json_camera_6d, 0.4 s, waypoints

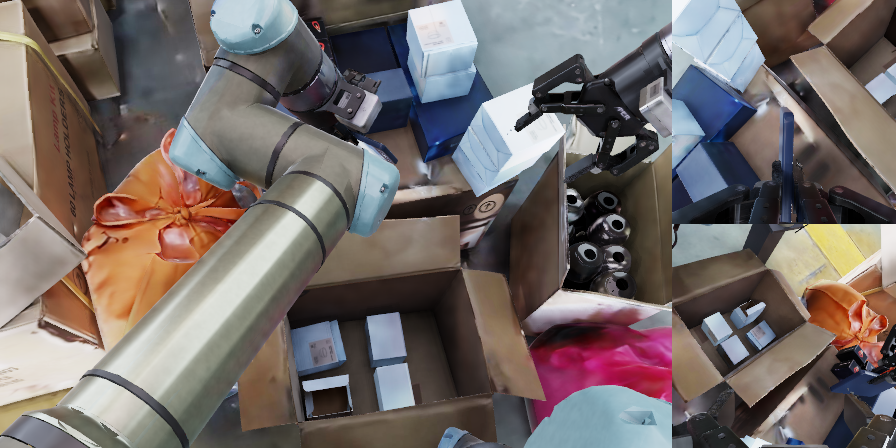R 253 -89 673, -56 44 70, -75 -62 -22, 87. L 24 -130 797, 34 21 91, -48 88 -3, 10. Camera 1200, 0 -41 -91
{"right": {"position": [0.253, -0.089, 0.673], "rotation": [-0.338, 0.655, -0.676, -0.755, -0.618, -0.222], "gripper": 0.087}, "left": {"position": [0.024, -0.130, 0.797], "rotation": [0.809, 0.427, -0.405, -0.477, 0.878, -0.027], "gripper": 0.010}}

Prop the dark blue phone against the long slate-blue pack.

{"right": {"position": [0.290, -0.082, 0.656], "rotation": [-0.418, 0.597, -0.685, -0.732, -0.668, -0.134], "gripper": 0.088}, "left": {"position": [0.059, -0.159, 0.819], "rotation": [0.973, 0.104, -0.205, -0.169, 0.928, -0.331], "gripper": 0.000}}
